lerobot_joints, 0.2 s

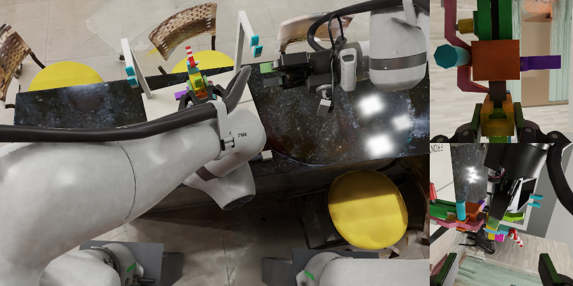R joints -7 7 3 -133 74 95 124, 467 -87 273, -8 97 -24, -15 22 96, 83. L joints -10 -1 -39 -149 101 116 33, 469 72 229, 92 30 -26, -32 95 -2, 31. Camera 75 5 917, 32 2 -95, 4 -100 -1
{"right_j1.pos": -6.7, "right_j2.pos": 6.7, "right_j3.pos": 3.0, "right_j4.pos": -132.8, "right_j5.pos": 74.4, "right_j6.pos": 95.4, "right_j7.pos": 124.3, "right_grip.pos": 98, "left_j1.pos": -10.1, "left_j2.pos": -1.2, "left_j3.pos": -38.5, "left_j4.pos": -149.2, "left_j5.pos": 101.0, "left_j6.pos": 115.5, "left_j7.pos": 33.1, "left_grip.pos": 36}

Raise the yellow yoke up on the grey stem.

{"right_j1.pos": -6.7, "right_j2.pos": 6.7, "right_j3.pos": 3.0, "right_j4.pos": -132.8, "right_j5.pos": 74.4, "right_j6.pos": 95.4, "right_j7.pos": 124.3, "right_grip.pos": 97, "left_j1.pos": -9.9, "left_j2.pos": -8.3, "left_j3.pos": -37.7, "left_j4.pos": -149.4, "left_j5.pos": 98.1, "left_j6.pos": 120.5, "left_j7.pos": 38.5, "left_grip.pos": 0}
